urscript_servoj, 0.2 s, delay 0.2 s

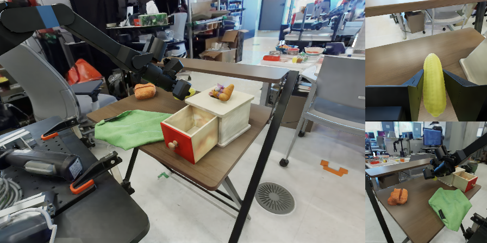R joints 5 146 104 2 12 10, 643 20 79, 77 -14 -63, -19 -98 0, 28. Camera 211 -459 341, 55 65 -52, 73 -68 -8
servoj([0.0876, 2.5416, 1.8132, 0.0353, 0.2118, 0.1751])
rq_move(173)

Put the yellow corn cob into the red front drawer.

servoj([0.0443, 2.2594, 1.6307, -0.0560, 0.1789, 0.1445])
rq_move(200)
